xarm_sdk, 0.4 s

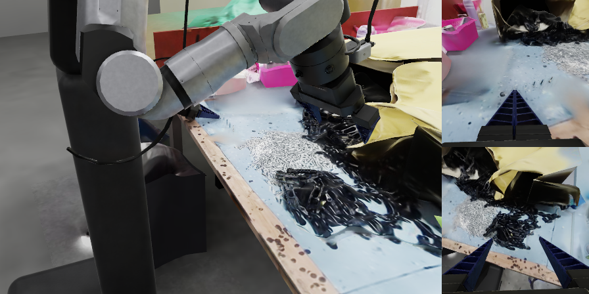R 349 -306 216, 56 17 -81, 28 -96 0, 103. L 308 231 14, 90 -19 -39, -21 -98 -1, 3. Camera -117 -840 556, 33 80 -50, 93 -38 0
right.set_servo_cartesian([348.5, -306.3, 215.6, -179.8, -35.5, 16.2])
right.set_gripper_position(850)
left.set_servo_cartesian([308.4, 230.8, 14.0, -178.2, -67.2, -13.7])
left.set_gripper_position(24)

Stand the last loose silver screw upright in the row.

left.set_servo_cartesian([307.6, 229.4, 11.1, -178.4, -67.1, -13.7])
left.set_gripper_position(0)
